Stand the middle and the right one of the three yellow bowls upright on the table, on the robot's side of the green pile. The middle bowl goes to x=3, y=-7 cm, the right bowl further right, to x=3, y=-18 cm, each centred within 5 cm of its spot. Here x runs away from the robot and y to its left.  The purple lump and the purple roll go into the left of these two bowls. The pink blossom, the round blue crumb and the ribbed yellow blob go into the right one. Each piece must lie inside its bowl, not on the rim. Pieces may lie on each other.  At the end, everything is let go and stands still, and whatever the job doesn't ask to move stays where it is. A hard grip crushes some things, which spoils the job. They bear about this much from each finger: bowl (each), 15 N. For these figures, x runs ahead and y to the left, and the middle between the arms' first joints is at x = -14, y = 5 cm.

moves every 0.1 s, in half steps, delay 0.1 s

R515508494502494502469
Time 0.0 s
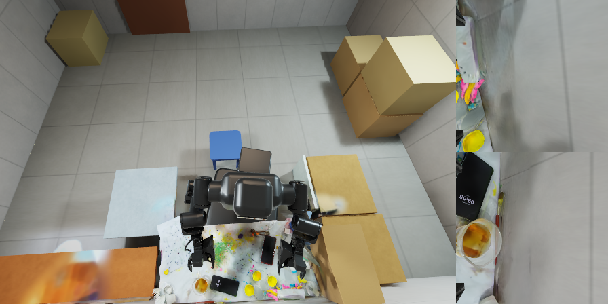C564 R467826228509561421401499488105e455818342 L580824220485556419402500518105e601819333

R529514489506488503469
R552526480511480505474
R569530473511474507492
R591540464515464510500e455504400
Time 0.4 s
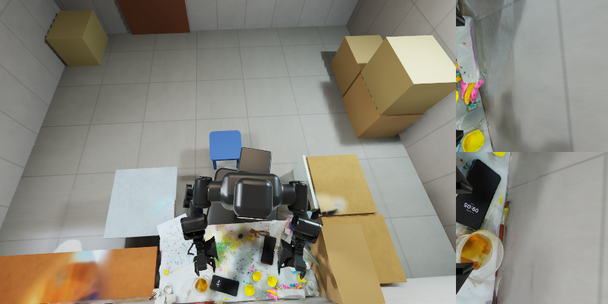C564 R474831226515565426402498478074e452819334 L580824220485556419402500518105e601819333

R604546459517458512500e451498377
R606546453517456512500
R606548453518458514500
R601552451518458516500
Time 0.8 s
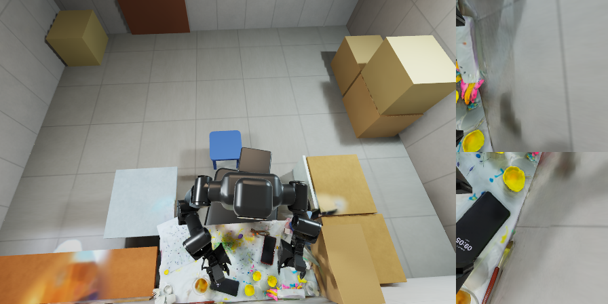C564 R494841219529576441413496451074e444817312 L580824220485556419402500518105e601819333

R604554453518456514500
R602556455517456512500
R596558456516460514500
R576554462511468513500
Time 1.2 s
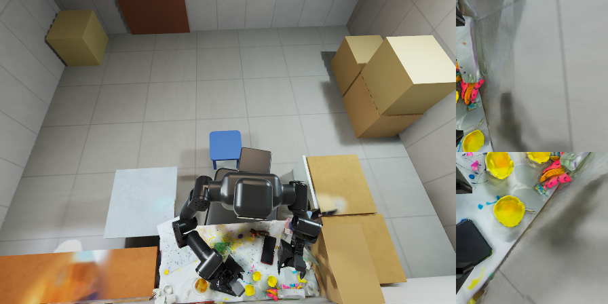C564 R515853211537585462431498428074e443809285 L580824220485556419402500518105e601819333

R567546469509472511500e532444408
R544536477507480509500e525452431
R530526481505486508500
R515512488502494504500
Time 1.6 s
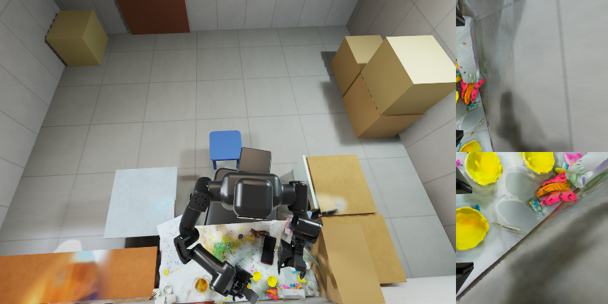C564 R527861206538589475445500417074e449801269 L580824220485556419402500518105e601819333

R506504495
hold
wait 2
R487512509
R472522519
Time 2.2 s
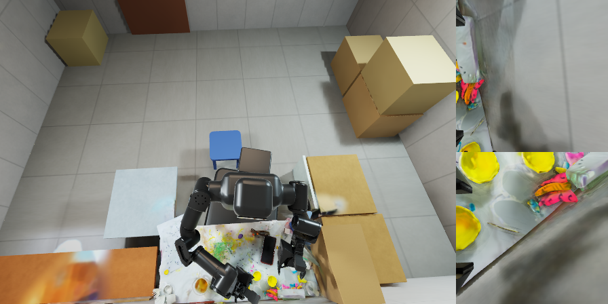C564 R528862205537590476446500416074e450799267 L580824220485556419402500518105e601819333

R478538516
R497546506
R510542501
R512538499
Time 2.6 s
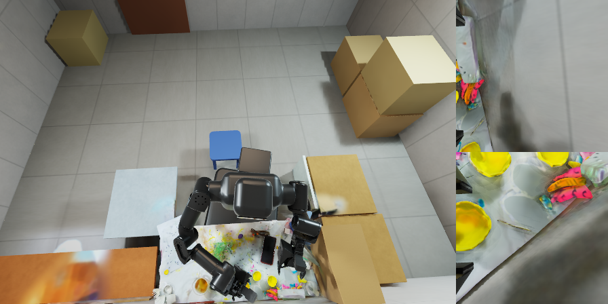C564 R526869206537590475446499416074e448800269 L580824220485556419402500518105e601819333

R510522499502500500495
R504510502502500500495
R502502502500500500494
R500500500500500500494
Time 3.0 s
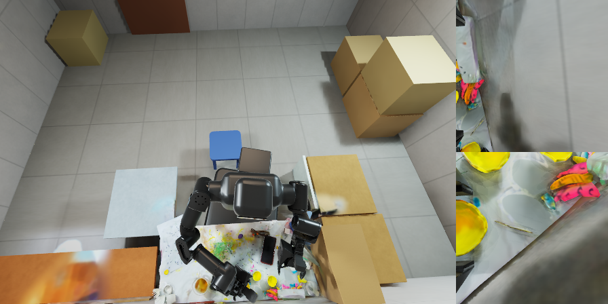C564 R527873206537590476446500416070e450801269 L580824220485556419402500518105e601819333

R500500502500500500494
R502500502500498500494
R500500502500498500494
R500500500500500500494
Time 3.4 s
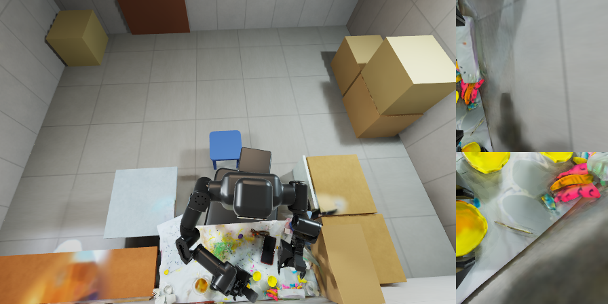C564 R527873207537590476446500416062e450801269 L580824220485556419402500518105e601819333

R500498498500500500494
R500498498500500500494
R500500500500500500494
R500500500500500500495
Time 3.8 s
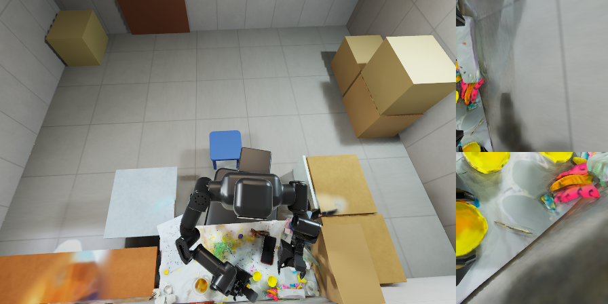C564 R527872206537590476446500416058e450801269 L580824220485556419402500518105e601819333

R500500500500500500495
R496484502500500500507
R494466505
R494452501
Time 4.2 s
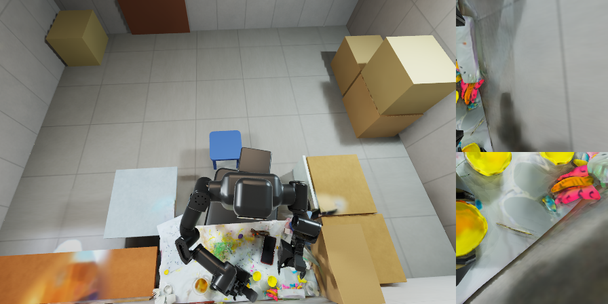C564 R527871207537590477446500416058e449801269 L580824220485556419402500518105e601819333

R494448499
R496466496e487486491
R500484496e491488493
R498498496
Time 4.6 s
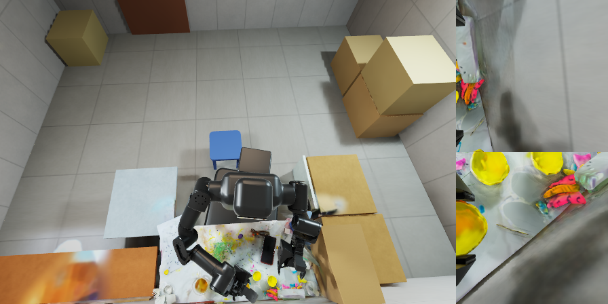C564 R526863208537590477446500416058e447799268 L580824220485556419402500518105e601819333

hold
hold
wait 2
R484500518
R468502538
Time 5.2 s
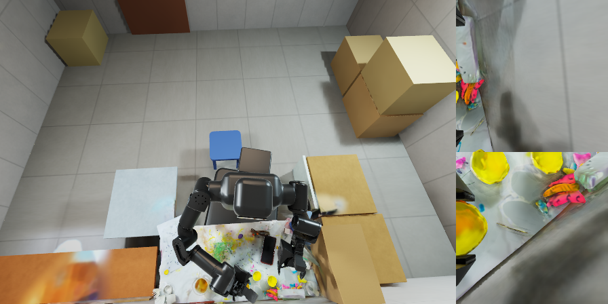C564 R525863208537590476446500416058e445799269 L580824220485556419402500518105e601819333

R443504570
R429504592
R417506609
R414506616
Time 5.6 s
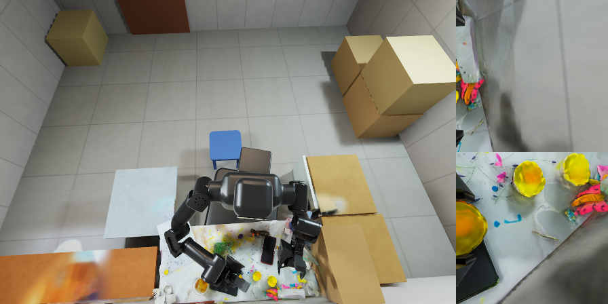C564 R514863221537590476446499416058e433799279 L580824220485556419402500518105e601819333

R410506620e394464600
R408506620e396444600
R406506621
R406506623
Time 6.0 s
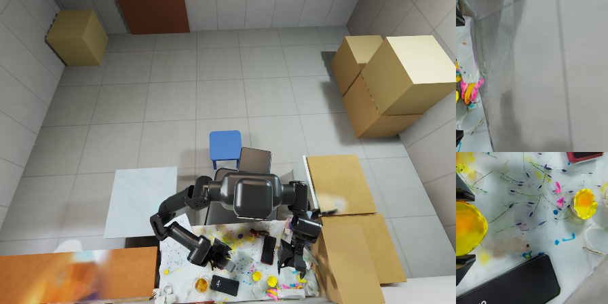C564 R496864242537589475446499416058e413791298 L580824220485556419402500518105e601819333

R406506623
R407506625
R416512616
R427518606
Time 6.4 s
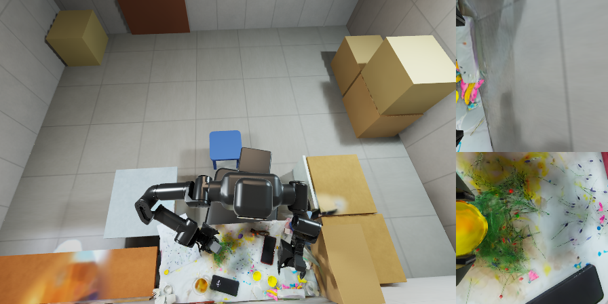C564 R478864263538589474446498416058e398770313 L580824220485556419402500518105e601819333

R453532573
R473546547
R490542521
R497532512
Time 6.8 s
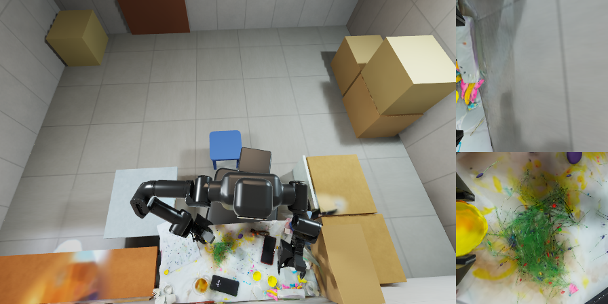C564 R469870275537590476446499416058e396760317 L580824220485556419402500518105e601819333

R502516504502500500514
R502506504502500500513
R502500504500500500510
hold
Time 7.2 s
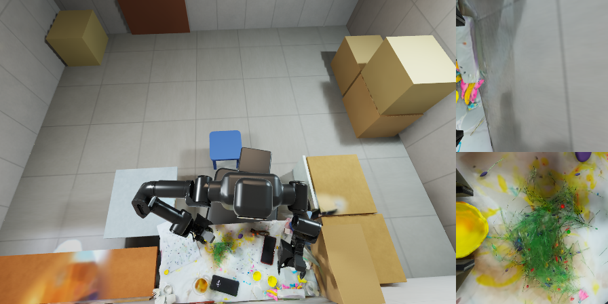C564 R469873276537590476446500416069e396763318 L580824220485556419402500518105e601819333

hold
R502500504
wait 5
R496480502
R492462505
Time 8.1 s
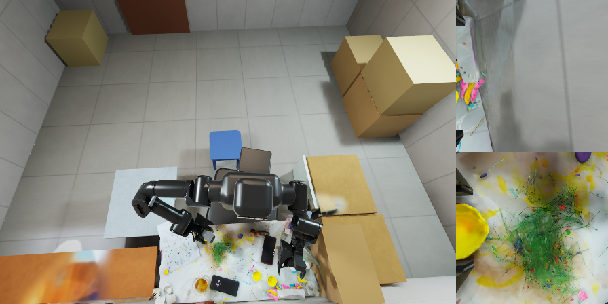C564 R469872276537590476446500416070e396762317 L580824220485556419402500518105e601819333

R515448486
R537444468
R579456433
R604474415
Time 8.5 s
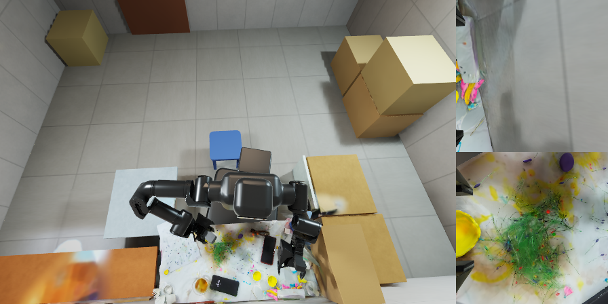C564 R473864274535591478446501416070e397762315 L580824220485556419402500518105e601819333

R622478403493500495500
R620478401493500495500
R618480401
R618480401e619614411
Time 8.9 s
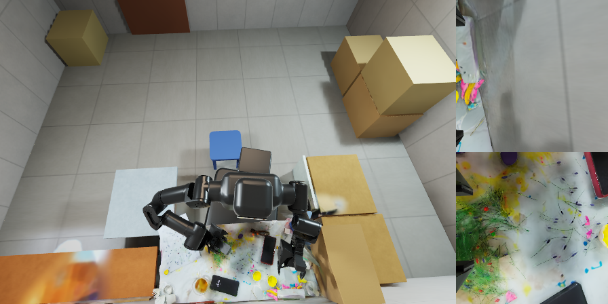C564 R495862259536590477446500416070e409788306 L580824220485556419402500518105e601819333

R618482403e625588404
R619482407
R615490409
R615494413
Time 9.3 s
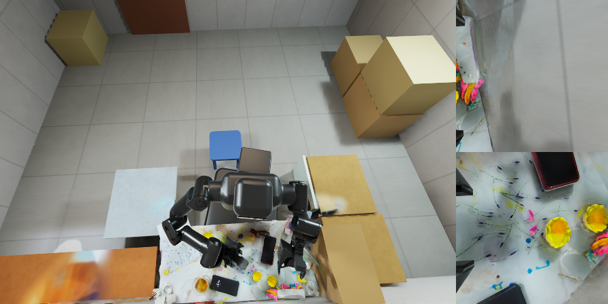C564 R518859242537590476446500416070e432805289 L580824220485556419402500518105e601819333

R602502421e593488410
R591506430e578474417
R561510445
R546508463
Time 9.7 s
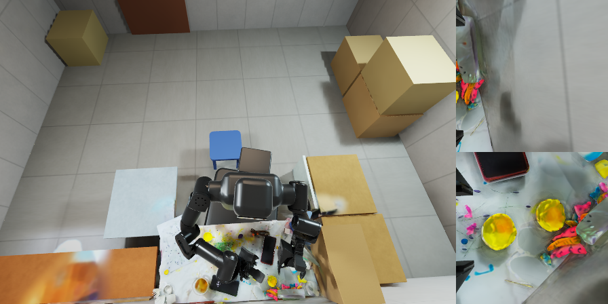C564 R537860228538589476446500416070e449805274 L580824220485556419402500518105e601819333

R522504482
R507500491e502486482
R500498496e495486487
R493500495
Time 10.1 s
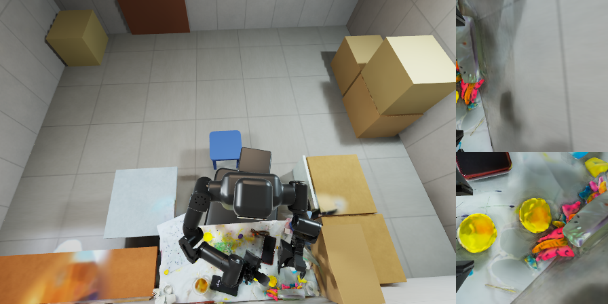C564 R542861225538589476446500416070e454803270 L580824220485556419402500518105e601819333

R496500496
hold
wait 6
R508518495
R513536489
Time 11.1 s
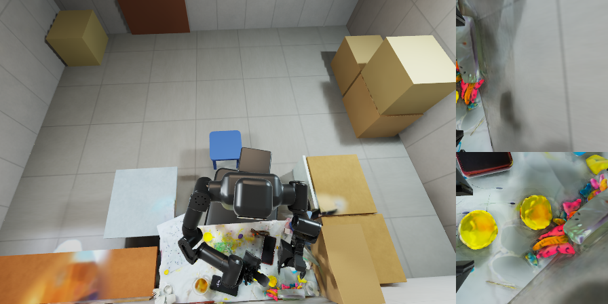C564 R542861224537590476446500416070e454802269 L580824220485556419402500518105e601819333

R515544488
R515542490
R515536492e515490486
R513530495e513490487
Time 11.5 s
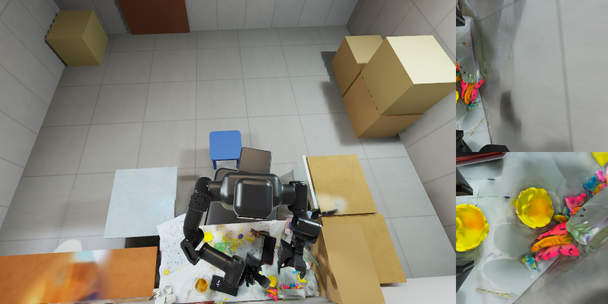C564 R544869221538589476446500416070e456802268 L580824220485556419402500518105e601819333

R506516495500500502495
R502506498500500502495
R502500500500500500494
R502500500500498500494
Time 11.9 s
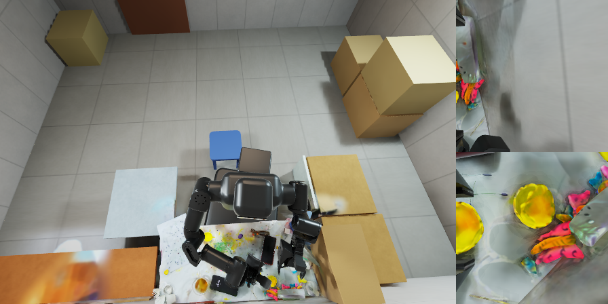C564 R545872221537590476446500416066e457801267 L580824220485556419402500518105e601819333

R502500502500498500494
R500500500500500500494
R500500500500500500494
R502500500500500500494
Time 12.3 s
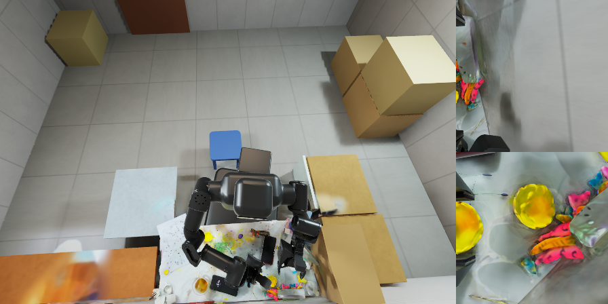C564 R545872221537590476446500416059e457801266 L580824220485556419402500518105e601819333

R502500502500500500494
R500500502500500500494
R500500500500500500494
R500500500500500500495
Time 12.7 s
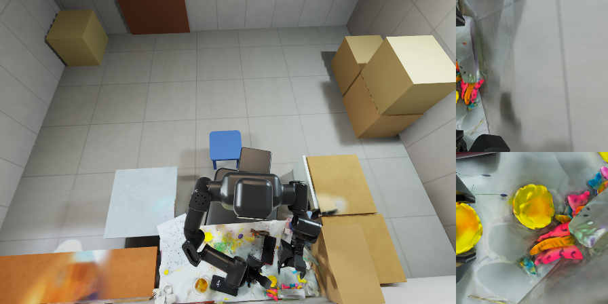C564 R546872221537590476446500416054e457801266 L580824220485556419402500518105e601819333

R500500500500500500495
R496482502500500500507
R494466505
R496452502
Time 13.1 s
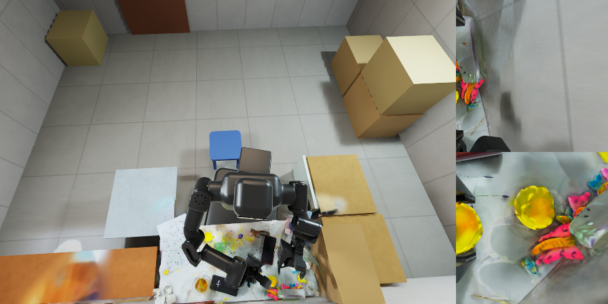C564 R545870221537590477446500416054e457801266 L580824220485556419402500518105e601819333

R494450501
R498468498
R500486496
hold
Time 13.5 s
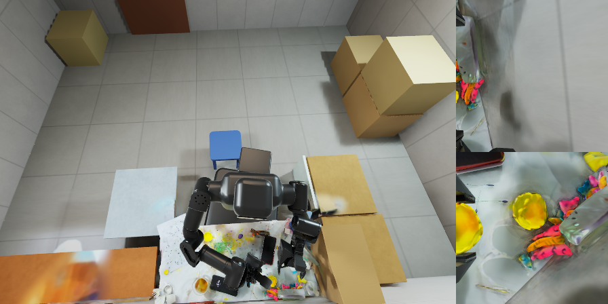C564 R544863222537590476446500416054e455800266 L580824220485556419402500518105e601819333

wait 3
R485498514
R473500529
R452504555
R439506573
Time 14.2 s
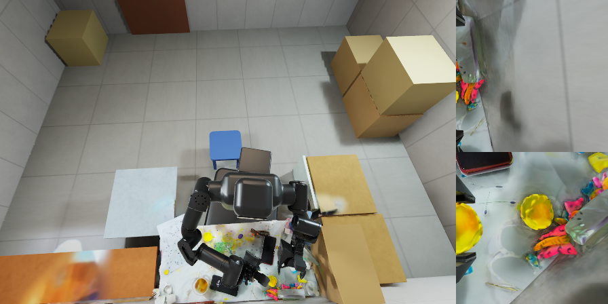C564 R540863225537590476446499416054e451801269 L580824220485556419402500518105e601819333

R425506588e409502554
R418506599e400492563
R412508604
R415508606
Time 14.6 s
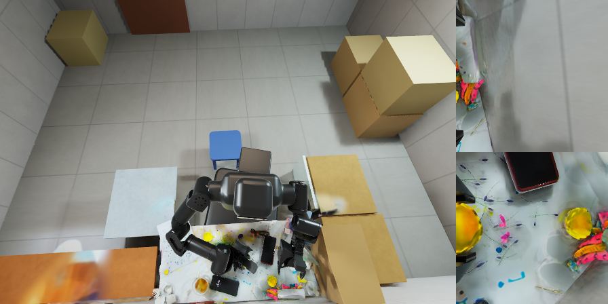C564 R525863241537590475446499416054e434800280 L580824220485556419402500518105e601819333

R415508606
R415506606
R417506607
R419506607
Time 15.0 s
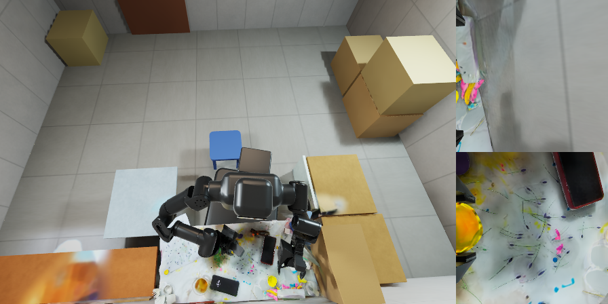C564 R508864260537589475446499416054e415793295 L580824220485556419402500518105e601819333

R431514592
R444522578
R467532550
R483540532
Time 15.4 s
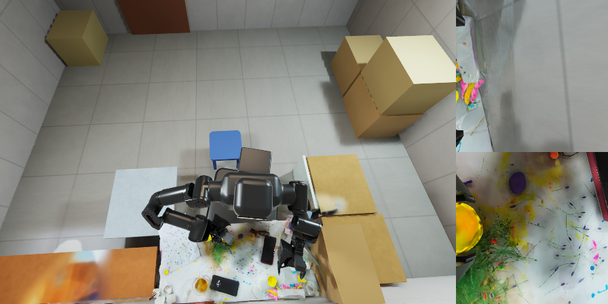C564 R496866274537589475446499416054e404782307 L580824220485556419402500518105e601819333

R494536515
R497530510e505514513
R501516506502500500514e505512512
R502506504502500500513
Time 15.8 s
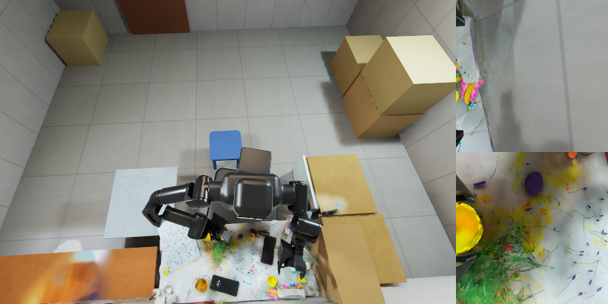C564 R494872277537590476446499416055e404783310 L580824220485556419402500518105e601819333

R502502502500500500510
hold
hold
hold
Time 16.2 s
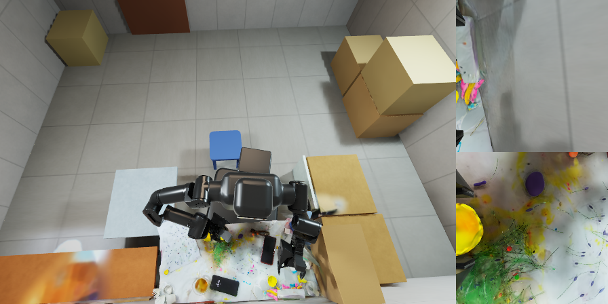C564 R494873277537590476446499416066e404783310 L580824220485556419402500518105e601819333

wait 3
R496480504
R493460507
R499448510503490508500
R507448511506482517500
R529464509507470527460
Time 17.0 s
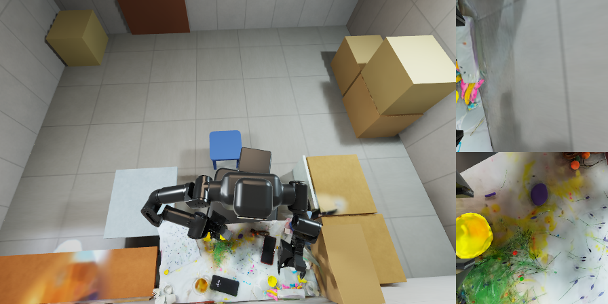C564 R493866281533592481449500414066e405783308 L580824220485556419402500518105e601819333

R541482508508462533460
R551492507510460533463
R549498507512462533482
R533504509512466533493e602490346
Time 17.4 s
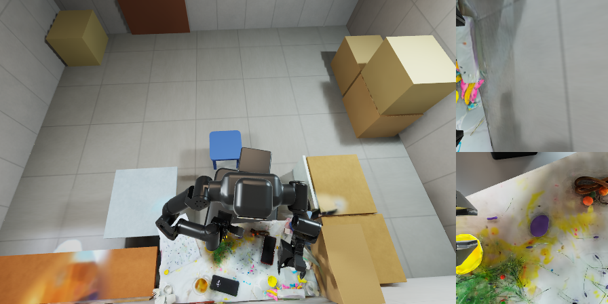C564 R500863285515599494471498404024e422799293 L580824220485556419402500518105e601819333

R523506506509468531500e589464354
R503504490500480518500
R495502488497492506500
R495500494
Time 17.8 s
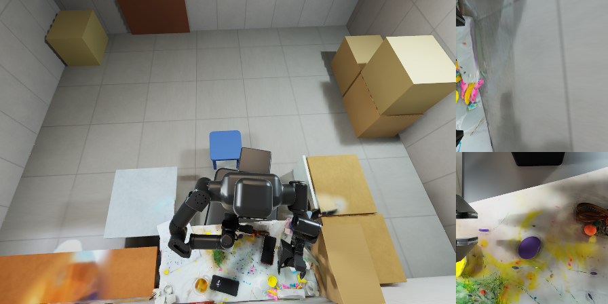C564 R504864287501600500487500401020e436797272 L580824220485556419402500518105e601819333

hold
hold
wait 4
R504516500
R510534499
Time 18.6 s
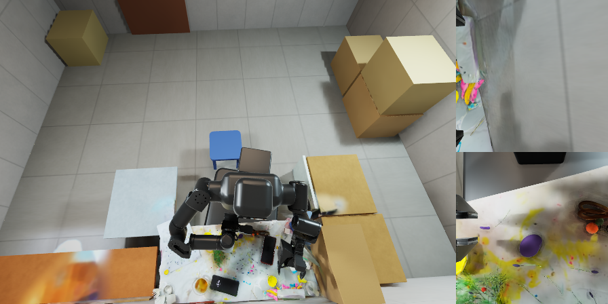C564 R504864286500600500487500401020e436797272 L580824220485556419402500518105e601819333

R514544501
R514544502e514506497
R508534503e508490483
R502522498
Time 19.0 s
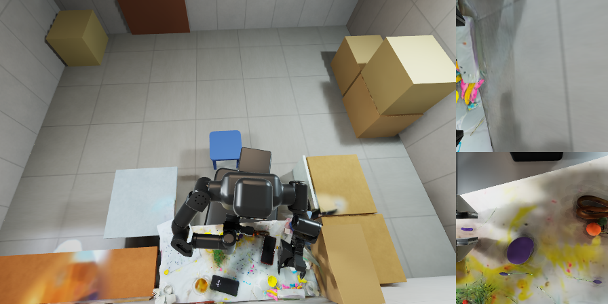C564 R506872286500600501487501401020e439800274 L580824220485556419402500518105e601819333

R500510498498500500494
R502504500500500500494
R500500502500502500490
R500500502500502500491
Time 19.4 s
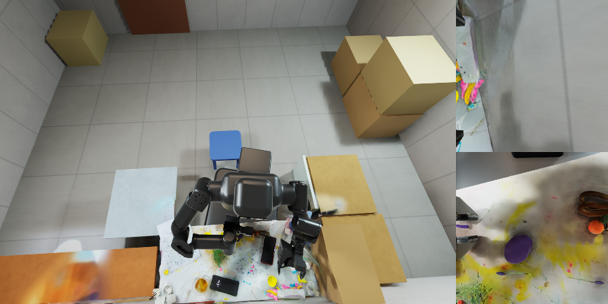C564 R506874285500600500487500401015e439799272 L580824220485556419402500518105e601819333

R498500502500500500492
R500500502500500500495
hold
hold
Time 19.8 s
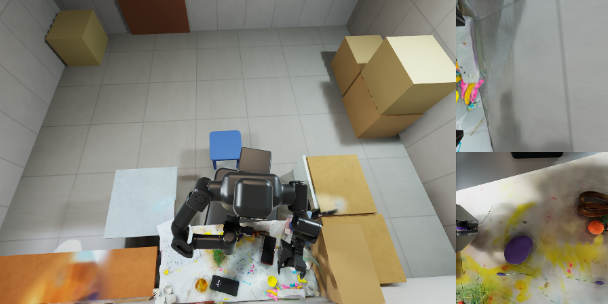C564 R506874286500600500487500401003e439798272 L580824220485556419402500518105e601819333

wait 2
R500480500
R500460500
R500448496e497448450
R499446494e498436444
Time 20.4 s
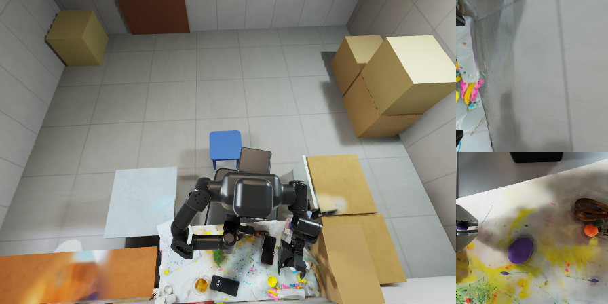C564 R507869287500600501486501401003e439796270 L580824220485556419402500518105e601819333

R495466490
R497488490
hold
hold
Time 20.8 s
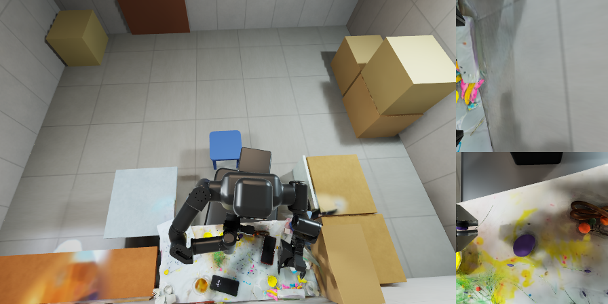C564 R506863286500600500487500401003e438789264 L580824220485556419402500518105e601819333

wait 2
R487500491
R474500483
R456500468
R446498462e450456503
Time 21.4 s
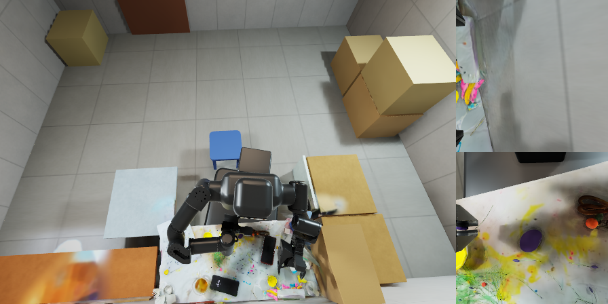C564 R503863284500600500487500401003e435788265 L580824220485556419402500518105e601819333

R452508467e458456498
R463518470
R478526486
R489528495
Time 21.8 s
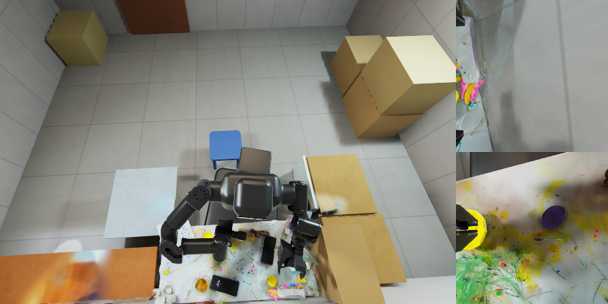C564 R494866278500600499487500401003e428782266 L580824220485556419402500518105e601819333

R496518500502500500509e503484488
R496506502500500500509e504474479
R496500496498500502507
hold
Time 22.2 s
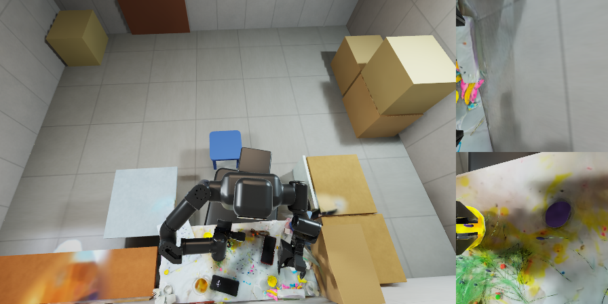C564 R494869278500600500487500401009e428780265 L580824220485556419402500518105e601819333

hold
hold
hold
R504482498
R508464499500498500500
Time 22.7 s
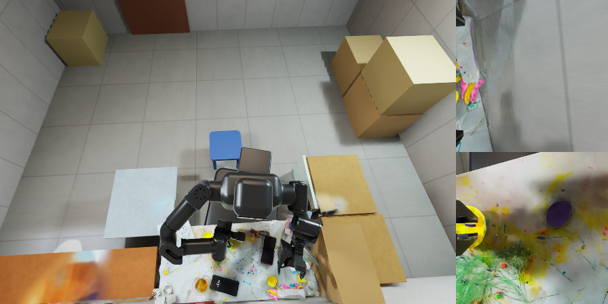C564 R493868278500600500486500401010e429779264 L580824220485556419402500518105e601819333

R528464495498476498500
R544472495498454498500e566470443
R564480495500444498532e593466432
R566484493498442500532
